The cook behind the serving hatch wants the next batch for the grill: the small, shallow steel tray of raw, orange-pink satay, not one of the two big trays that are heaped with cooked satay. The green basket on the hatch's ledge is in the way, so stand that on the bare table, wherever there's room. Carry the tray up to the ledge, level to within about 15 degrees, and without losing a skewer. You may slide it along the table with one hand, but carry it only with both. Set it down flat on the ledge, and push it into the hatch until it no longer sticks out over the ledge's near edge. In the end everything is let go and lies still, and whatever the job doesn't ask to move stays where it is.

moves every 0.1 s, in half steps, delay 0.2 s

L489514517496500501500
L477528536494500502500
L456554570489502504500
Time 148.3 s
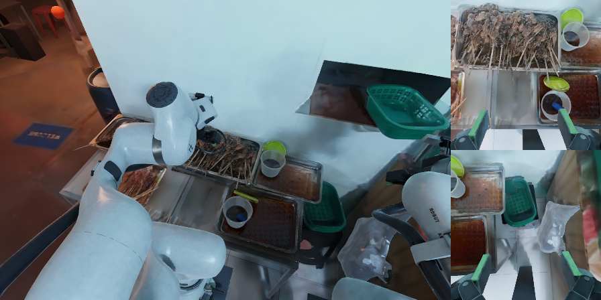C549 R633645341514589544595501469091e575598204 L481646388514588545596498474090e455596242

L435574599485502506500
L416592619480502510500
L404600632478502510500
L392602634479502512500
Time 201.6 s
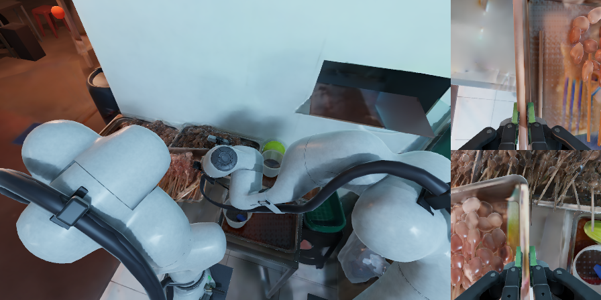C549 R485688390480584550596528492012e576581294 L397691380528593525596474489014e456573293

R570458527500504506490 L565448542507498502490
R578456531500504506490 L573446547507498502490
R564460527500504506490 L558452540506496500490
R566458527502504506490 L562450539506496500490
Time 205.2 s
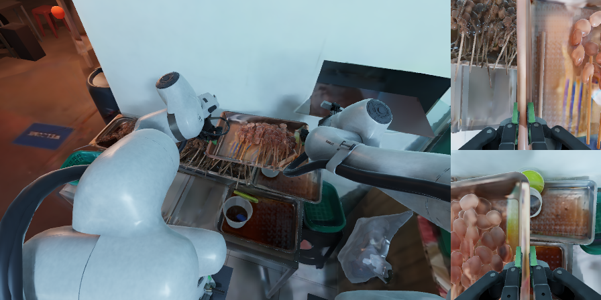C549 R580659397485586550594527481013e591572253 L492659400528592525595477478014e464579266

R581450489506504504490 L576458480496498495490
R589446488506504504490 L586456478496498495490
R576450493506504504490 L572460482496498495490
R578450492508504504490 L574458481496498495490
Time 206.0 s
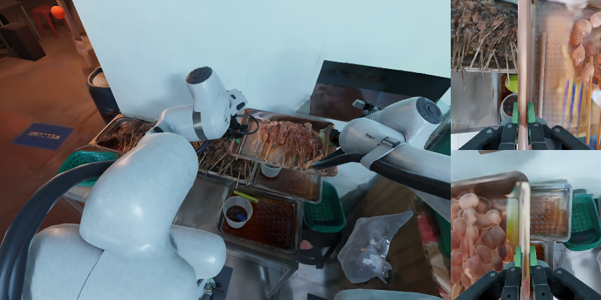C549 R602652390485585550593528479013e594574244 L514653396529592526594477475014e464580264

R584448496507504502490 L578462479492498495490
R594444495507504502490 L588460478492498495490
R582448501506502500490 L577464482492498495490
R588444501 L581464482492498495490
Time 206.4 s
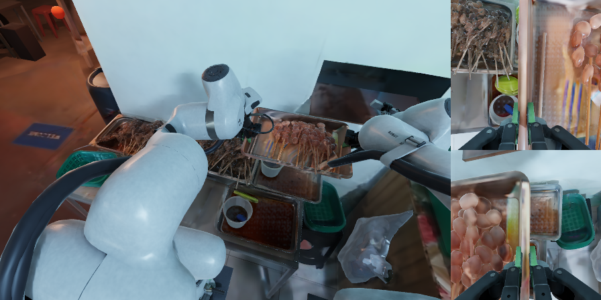C549 R612650386485585550593530477013e594574241 L524649393529592526594477475013e465580264

R592444502504502500490 L585464483490498495490
R603440500 L596464483490498495490
R588446506 L581468487490498495490
R591446509504504499490 L586470491490498495490
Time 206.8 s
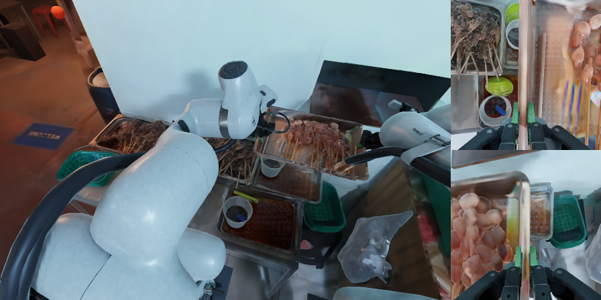C549 R623647383485585551592531477013e595575238 L535645391530592527594478473013e466579265

R597446513503504497490 L590470494490498495490
R606444514503504497490 L599470495488498496490
R592450519 L584474496488498496490
R595452526 L589478503488498496490
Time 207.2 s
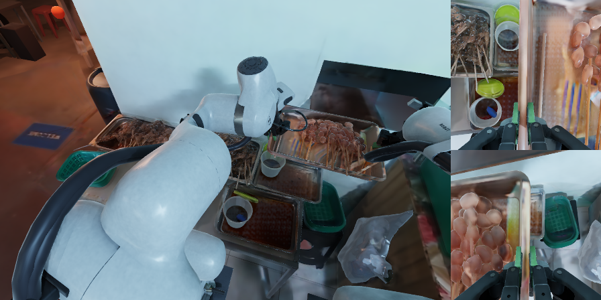C549 R634643380485585551592531475013e596575238 L546642389530592527593478472013e468578269

R599456536 L592480511488498496490
R609456540 L602478515489496498490
R595460541 L585480515490496497490
R597462553503502497490 L587482527490496497490
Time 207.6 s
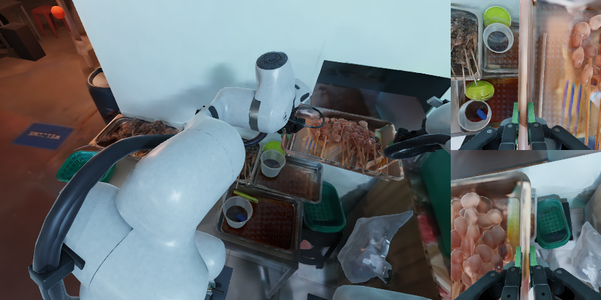C549 R645640379486585551592531475013e597574241 L558640389531592525593476471013e470576274

R597464566 L587484538493496498490
R605464576 L595484548493496498490
R589468571 L580486543493496498490
R588472582 L578490554493496498490
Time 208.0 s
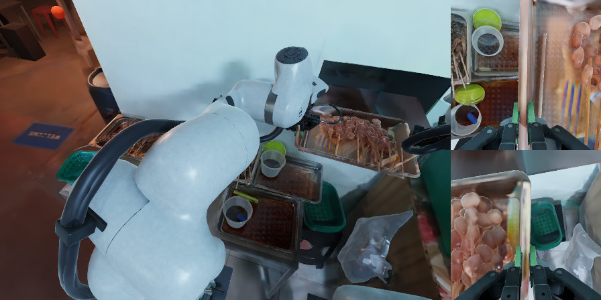C549 R656639380486585551592530474013e600573248 L569638392531592524593476470013e474574283

R586474594 L577492563493496498490
R592474604 L582492572493494498490
R578474595 L567494560492494496490
R580474598 L570498566492494496490
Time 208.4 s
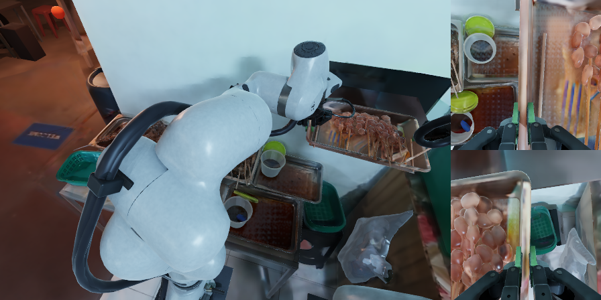C549 R666639386486585551591531473013e603573258 L579638398531592524593477470013e478573294

R579476603 L570498572492494496490
R586476609506500498490 L576496578492494496490
R573474597 L561496565492494496490
R572476601 L561500571490494497490
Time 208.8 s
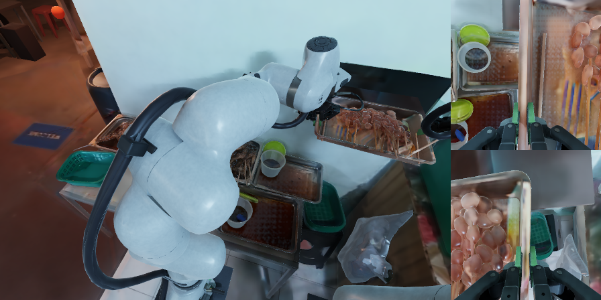C549 R676639395486585551591531473013e606574272 L589638407531592525593477470013e483574308

R570478608 L558500576490494497490
R573478614 L561498582490494497490
R570482623 L557502590489494498490
R564486630 L551506596489494498490
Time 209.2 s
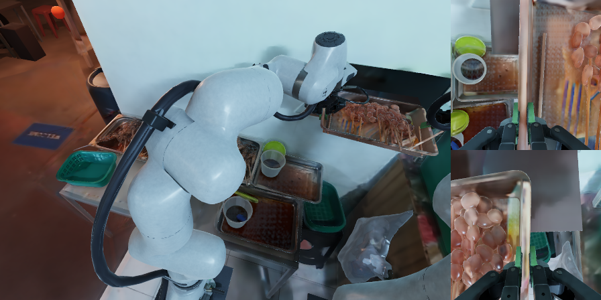C549 R683639405486585552591532473012e609578286 L597639417532591526592477469013e487577321

R553488625 L540506590489494498490
R544500616 L531518578489492500490
R536510602 L522524564489492500490
R528508579 L514520544489492500490
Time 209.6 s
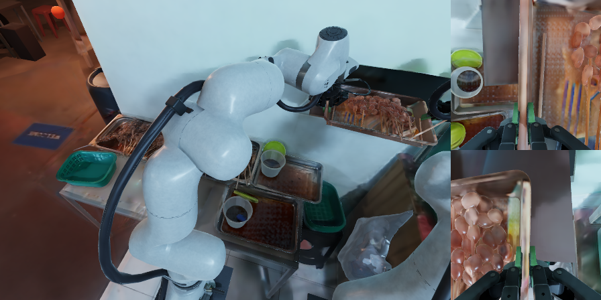C549 R689640415486585551591531473012e613582296 L602640428533591525592476469013e490582332

R521506563 L507518525490492502490
R516502549 L503514514490492502490
R512500543506500498490 L500512506492492501490
R510502539506500498490 L497512503492492501490
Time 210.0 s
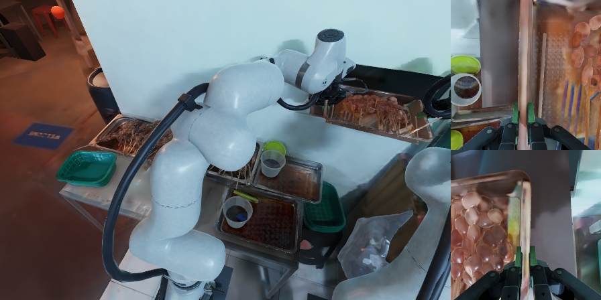C549 R691644420486585550591531473012e615586302 L604645433533591524592475469013e492586338

R508502540507500497490 L497514503492492501490
R508504540507500497490 L495518504494492500490
R508506540507500497490 L495520504494492500490
R508506540509500496490 L496522501494492500490
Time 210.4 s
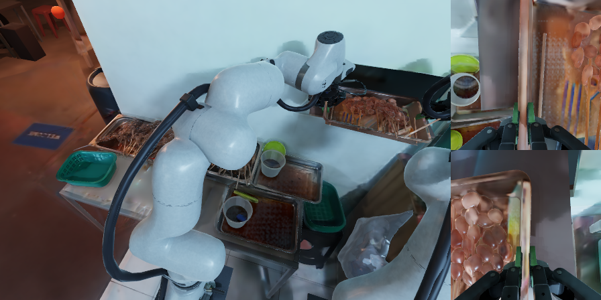C549 R691646420486586550591531473012e616587303 L604647433533592523592475470013e493586339

R508506538507500497490 L496520501494492500490
R508512538507500497490 L494524502494492500490
R508518538507502497490 L494528502494494502490
R508518538507502497490 L494528502494494502490
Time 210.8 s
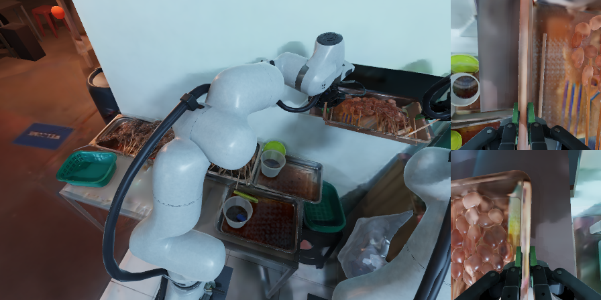C549 R691646420486585550591531473012e616587303 L604647433533592523592475470013e493586339

R507518536507502497490 L494526500494494502490
R507518536507502497490 L494526500494494502490
R507518536507500497490 L494526500494494502490
R507518536507500497490 L494526500494494502490
R507518536506500498490 L494526500493494503490
R506518532 L493526498493494503490
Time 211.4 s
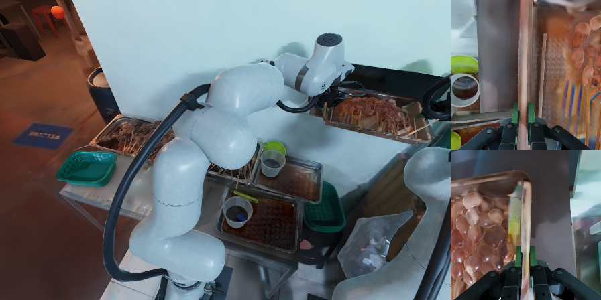C549 R691646421486585551591531474012e616587303 L604648433533591524592474470013e493586339

R505518524 L495524498494496502490
R504518518 L494524496494498502490
R505518513 L494524496494500502490
R504518511 L494524496495500504490
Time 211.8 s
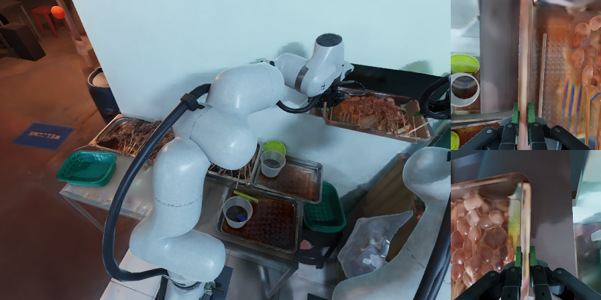C549 R692646424486583554592531475012e616588304 L604648434533591524592474472013e493586339

R504518509 L494524496495500504490
R505518509 L493524494495500504490
R505518507 L493524494495500504490
R504518505 L493524494495500504490
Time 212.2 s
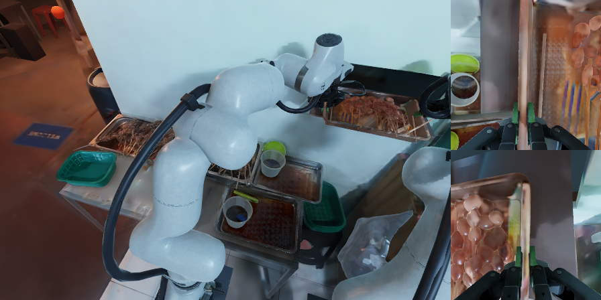C549 R692646424487583554592531475012e616588305 L604648434533591524593474473013e493586339

R503518503 L493524494495502504490
R503518503 L493524494495502504490
R503518503 L493524494495502504490
R503512503497502499519 L493518494495502504517
R503508503497502499519 L493512494495502504517
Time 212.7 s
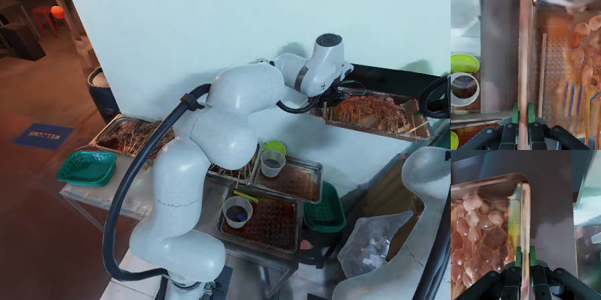C549 R692646425487583554592531475012e616588305 L604648434533591524593474473013e493587339

R503502503496502500518 L493506494495502504517
R501490502498502501509 L500490494494502502509
R498464488 L499462485
R501440474 L495442481
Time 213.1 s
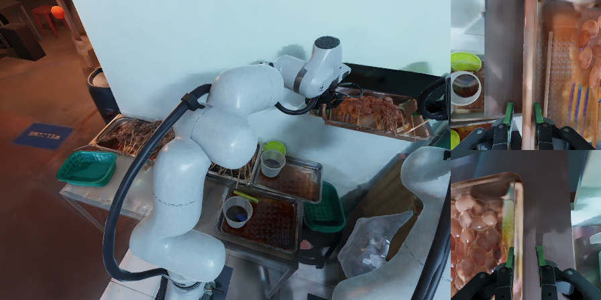C549 R693648425488584553592530475031e616589305 L603651435531592523593475474030e493587340

R497414448 L489420470
R493392419 L482402458
R463404384494502502493 L488404423498504501493
R430424358495502504493 L495412395497504499493
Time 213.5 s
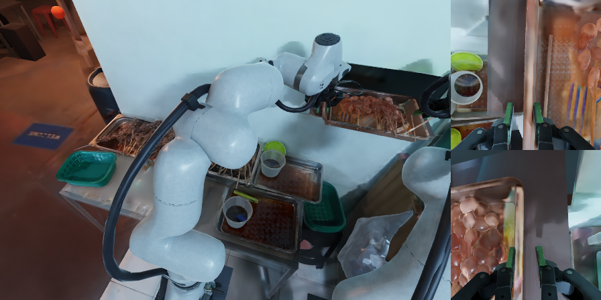C549 R694642423488583554592529475031e616587302 L602647435531592523593475475030e493586338

R397452338494502507488 L506436368497504499487
R372474330496502508493 L510460351496504501493
R363492329498504507488 L510486349496502501487
R360504330500504506494 L508504356498502501493
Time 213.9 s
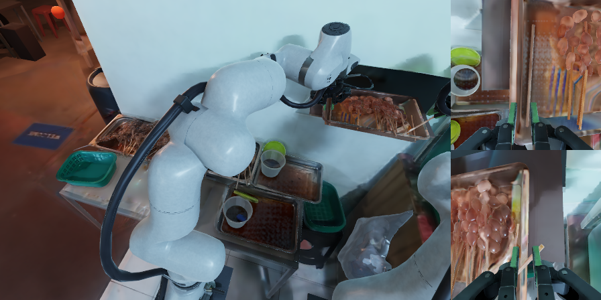C549 R688632407489584553593528476016e611579287 L604638423532592523593474474015e491582331

R376538352500504506489 L501526382500502500488
R396566377500504504493 L495542408499500498494
R426582410500504504490 L491544435499500498492
R449586438 L491540454
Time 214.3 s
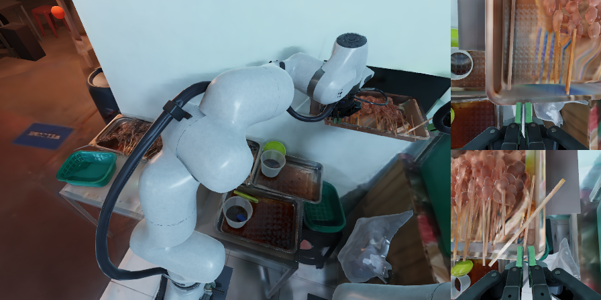C549 R673637387487584553592529475003e604573265 L606644405530593522593476473002e489578322

R471560474 L499518481
R485532501 L506498500
R494508524 L511484517
R501496536 L518480532
